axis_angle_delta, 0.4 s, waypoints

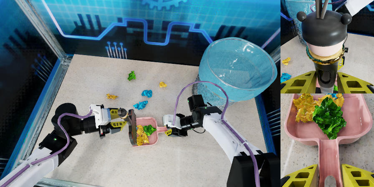R 365 -103 41, -14 67 -73, 99 16 -4, 24. L 330 81 232, 35 -92 -17, -93 -35 1, 23. Camera 174 -8 763, 45 7 -89, 13 -99 -1

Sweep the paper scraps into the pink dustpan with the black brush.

right position: 0.0 0.1 0.0; rotation: 0.90 0.37 -0.22 0.3; gripper: 0.0
left position: 0.2 0.2 0.5; rotation: 0.01 0.60 0.80 1.4; gripper: 0.0
